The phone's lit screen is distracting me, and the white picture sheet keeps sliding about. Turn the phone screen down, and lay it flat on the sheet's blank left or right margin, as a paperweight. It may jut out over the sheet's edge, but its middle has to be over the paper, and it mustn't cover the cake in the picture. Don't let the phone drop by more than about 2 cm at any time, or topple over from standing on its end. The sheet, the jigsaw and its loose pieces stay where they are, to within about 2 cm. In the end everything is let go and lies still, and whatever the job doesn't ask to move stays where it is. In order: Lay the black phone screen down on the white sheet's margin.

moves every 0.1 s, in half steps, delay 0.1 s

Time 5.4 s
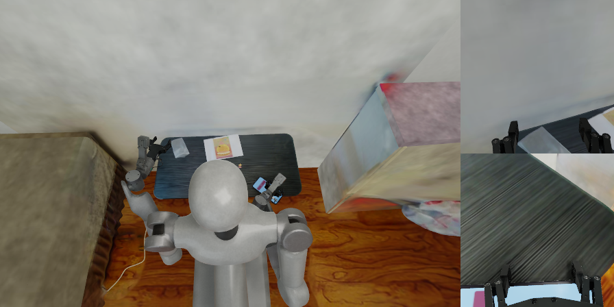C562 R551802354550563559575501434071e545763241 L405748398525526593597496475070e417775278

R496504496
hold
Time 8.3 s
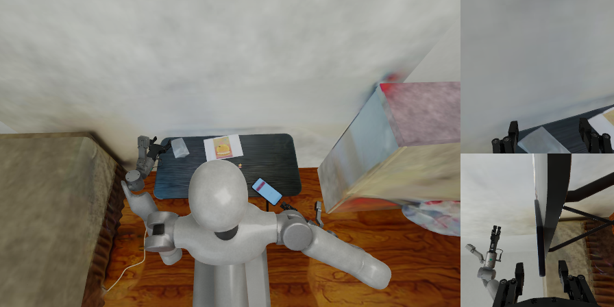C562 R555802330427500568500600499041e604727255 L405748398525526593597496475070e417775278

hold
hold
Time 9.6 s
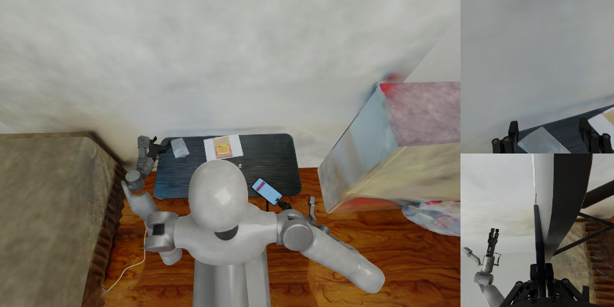C562 R548803337427500568500600500009e601732253 L405748398525526593597496475070e417775278

R500498502500500502492
R500498502500500500492
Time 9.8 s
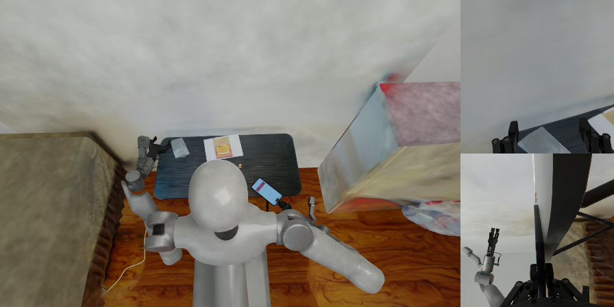C562 R548803337427500568500600500009e601732253 L405748398525526593597496475070e417775278

hold
hold
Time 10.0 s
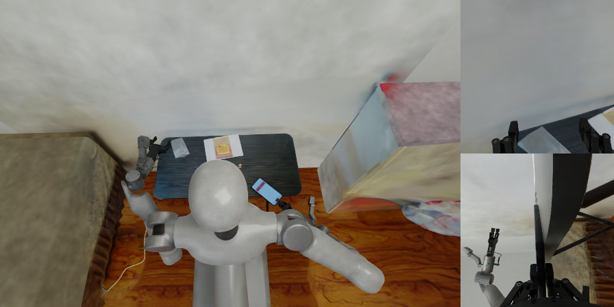C562 R548803337427500568500600500009e601732253 L405748398525526593597496475070e417775278

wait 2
R500484502502500498492
R498468502504502498492
R493450511515502486492
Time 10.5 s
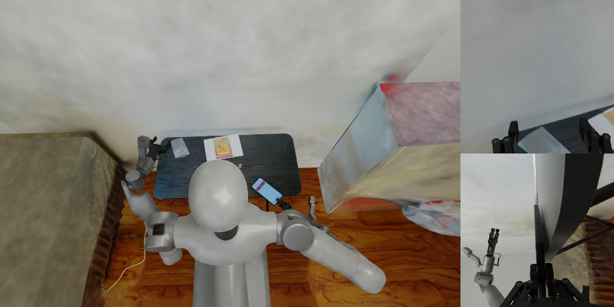C562 R548801337427500568501600500009e602730253 L405748398525526593597496475070e417775278

R486440518522504478492
R473438533534508462492
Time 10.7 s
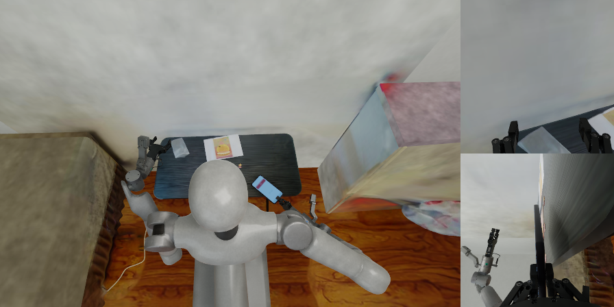C562 R547796339428501570508599507009e603726252 L405748398525526593597496475070e417775278

R464446542543510451492e488484467
R461452548547512447492e482502466
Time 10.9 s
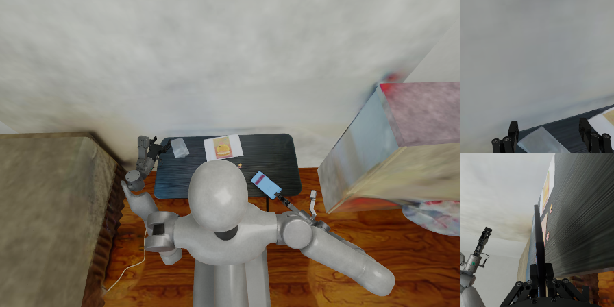C562 R543789344431504572529593523009e603722249 L405748398525526593597496475070e417775278

R464458554546514445492
R459464553544512443492
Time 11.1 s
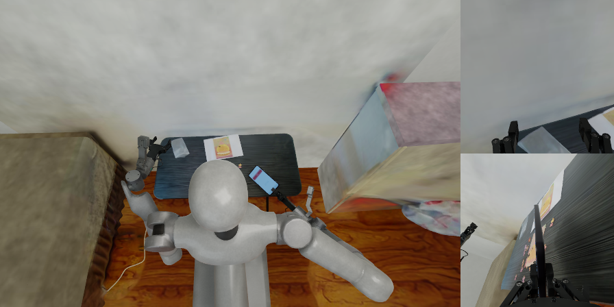C562 R540786349436506576549580535009e601723247 L405748398525526593597496475070e417775278

R460468555544510441492
R457472553540510441492
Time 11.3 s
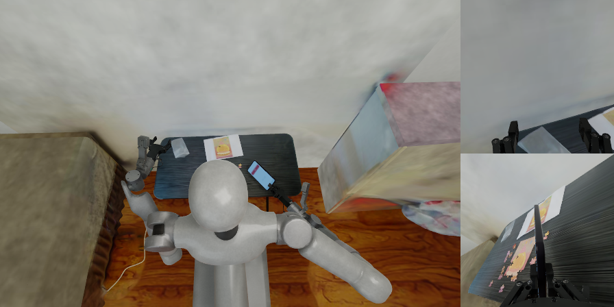C562 R537784354439508579563565542009e601724247 L405748398525526593597496475070e417775278

R458472555540510441492
R456474555538508440492
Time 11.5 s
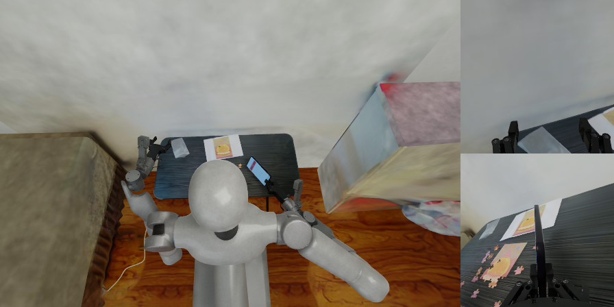C562 R533783359444510582577542547009e600727247 L405748398525526593597496475070e417775278

R456476557536508440492
R456478557534506438492
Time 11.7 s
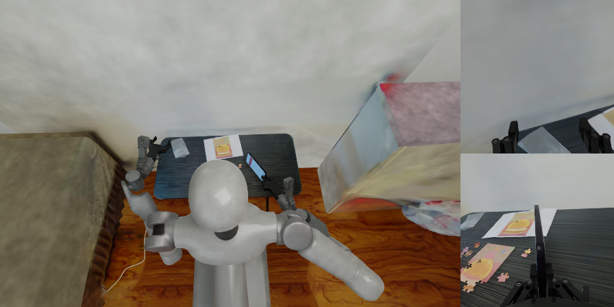C562 R528781365450513586587509549009e598733249 L405748398525526593597496475070e417775278

R458480557533506436492
R458482557531506436492
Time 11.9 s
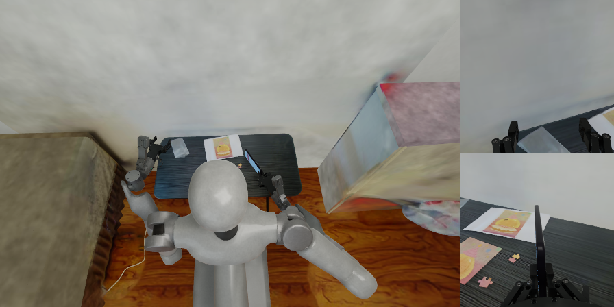C562 R524780371455515588586482547009e596739251 L405748398525526593597496475070e417775278

R456486557529506437492
R454488559527504435492
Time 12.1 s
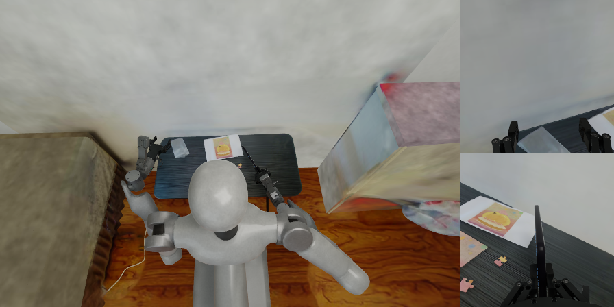C562 R521780375460517590582463544009e593744253 L405748398525526593597496475070e417775278

R454490557525502433492
R456492557523502431492
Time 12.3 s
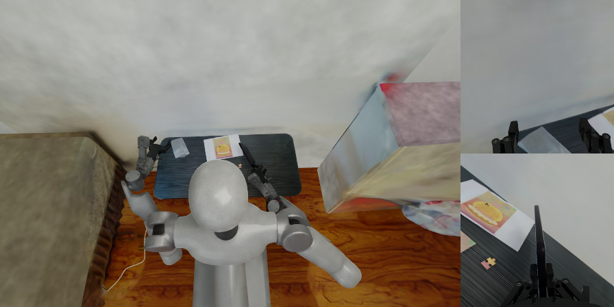C562 R517780380465518592570439538009e591750259 L405748398525526593597496475070e417775278

R454498557521502431492
R454502559517500432492
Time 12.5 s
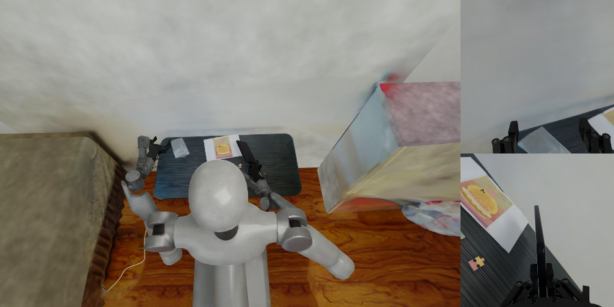C562 R513781386471520594551421533009e588756266 L405748398525526593597496475070e417775278

R454506559515498430492
R459510553514496438492
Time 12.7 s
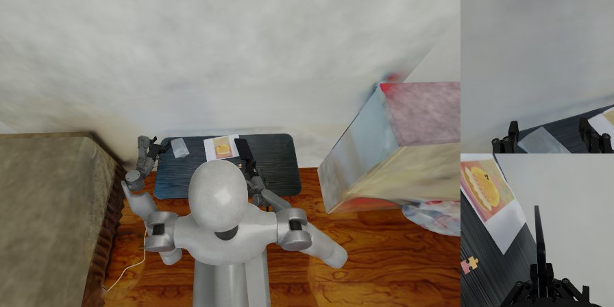C562 R509783391477523595529409529009e585760276 L405748398525526593597496475070e417775278

R464516544511496449492
R479524528507496467492
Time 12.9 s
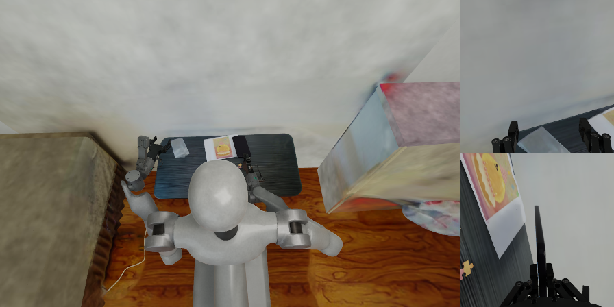C562 R506785396481524595508404526009e583762285 L405748398525526593597496475070e417775278

R486524520504496483492
R495516509501498492492
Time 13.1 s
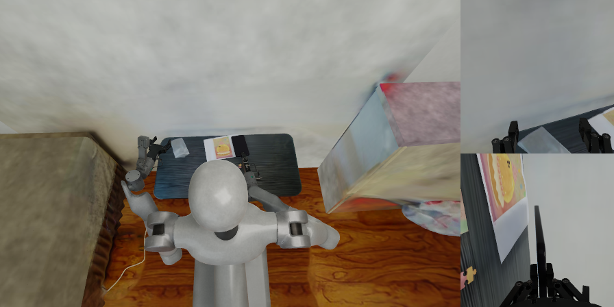C562 R504788398482525595498403525009e582762290 L405748398525526593597496475070e417775278

R496502504
R498494502
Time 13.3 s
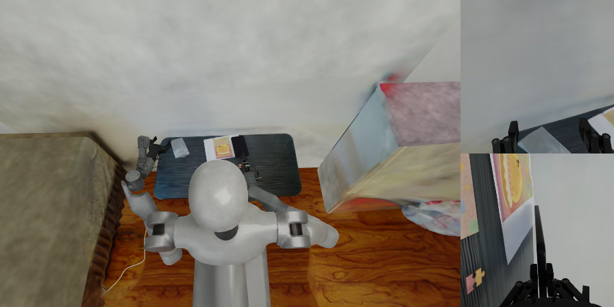C562 R504790399482526595496403525009e582762291 L405748398525526593597496475070e417775278

R498494502
R498494502
R498494502
R498496502
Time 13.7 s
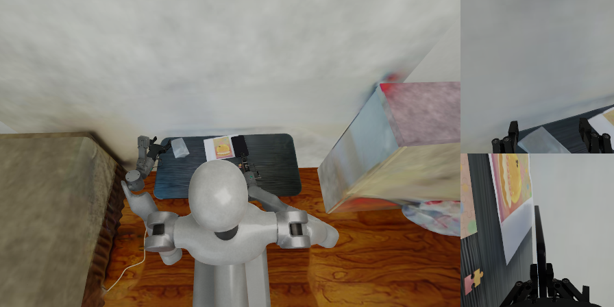C562 R504790399482525595496403525009e582762291 L405748398525526593597496475070e417775278

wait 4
R500504504
R499508508
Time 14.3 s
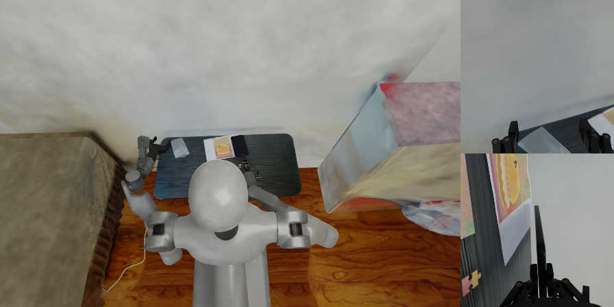C562 R503790399482525595496403524009e581762291 L405748398525526593597496475070e417775278

R499514506
R500514502
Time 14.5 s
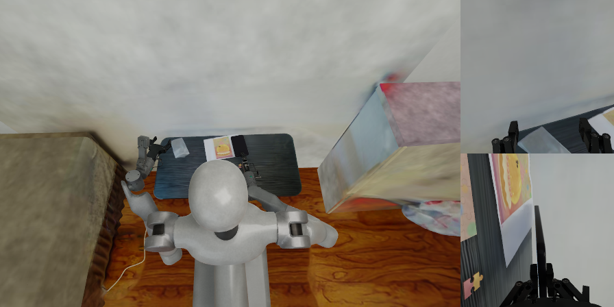C562 R503791400482524595495403524009e581763291 L405748398525526593597496475070e417775278

R502514500
R502512500
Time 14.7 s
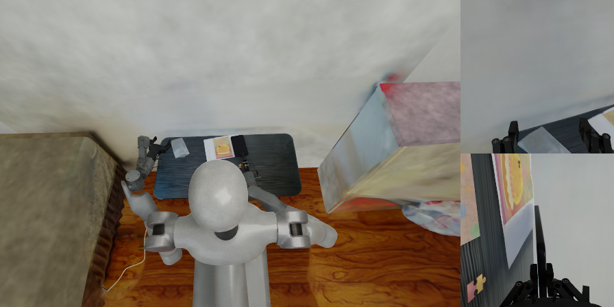C562 R503792400482524595495403524009e580763291 L405748398525526593597496475070e417775278

R502502502498500500514
R500494502496500500510
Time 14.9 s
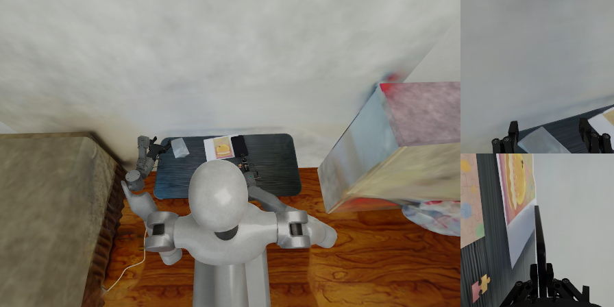C562 R503793400482525595495403524009e580763291 L405748398525526593597496475070e417775278

R500494504484500498517
R500498504471500495510
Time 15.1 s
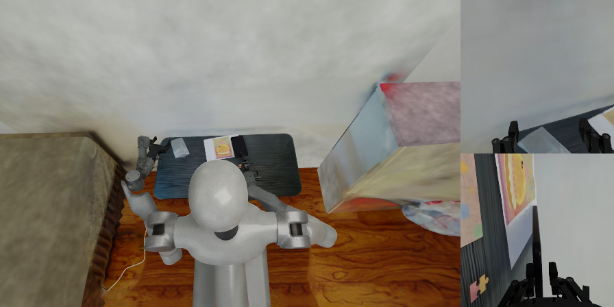C562 R503793400482528594495404528019e581763292 L405748398525526593597496475070e417775278

R499496506467500495515
R499498506465500494510
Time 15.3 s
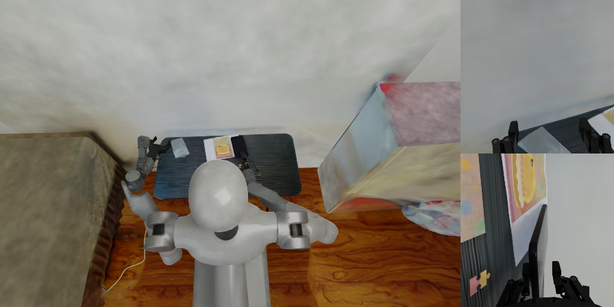C562 R503793400484542589493409542029e582760298 L405748398525526593597496475070e417775278

R499504506463498494508
R497506506465498494500e491486549
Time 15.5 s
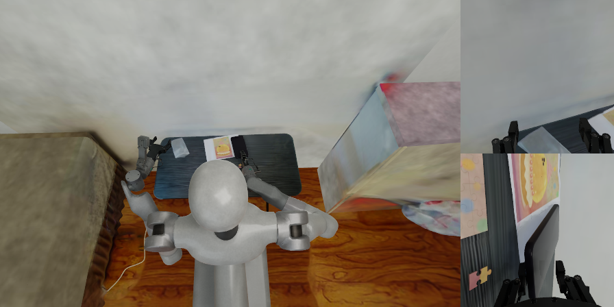C562 R503795401484555582491416554036e582759303 L405748398525526593597496475070e417775278

R500508504469500495500e486492540
R500510502472500497500
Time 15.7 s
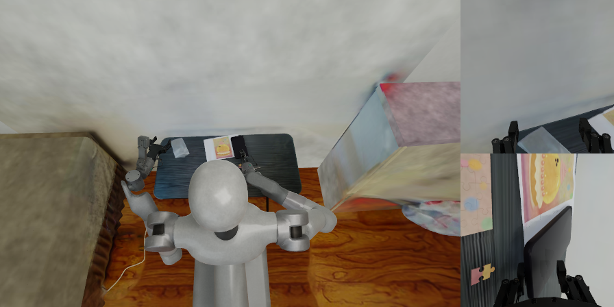C562 R503796401486565575489424564037e581757308 L405748398525526593597496475070e417775278

R503506494482500498500
R503498490494500499500
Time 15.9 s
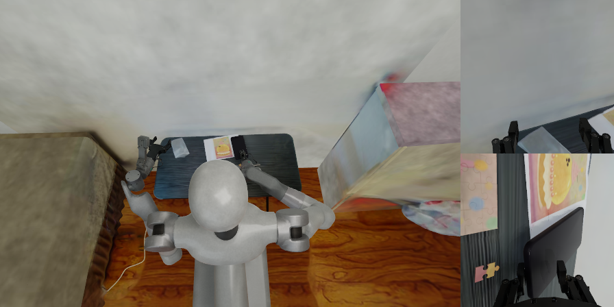C562 R503796400486570570488428569037e581757310 L405748398525526593597496475070e417775278

R504500477
R505502473
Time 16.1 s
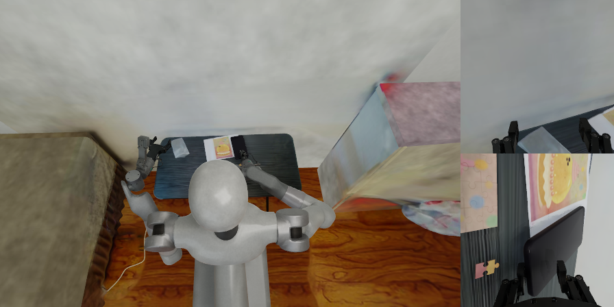C562 R503796399486570570488429569037e581756310 L405748398525526593597496475070e417775278

R506494463e509506473
R507486455500500500500e513506468
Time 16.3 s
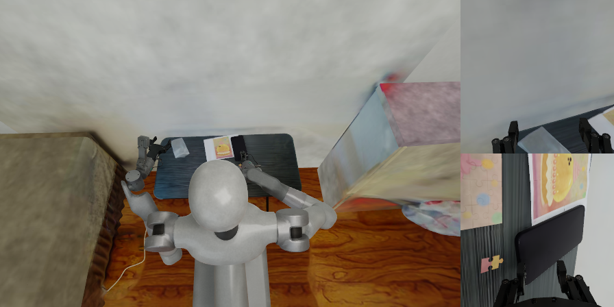C562 R504795396487570570487428569037e582756308 L405748398525526593597496475070e417775278

R506460457508500503500
R508438463514500503500
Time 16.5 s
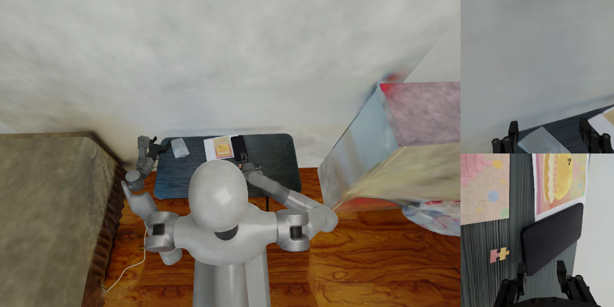C562 R505790392486567573488426566037e584756306 L405748398525526593597496475070e417775278

R505432471516500502500
R501436476514498503500e509502475
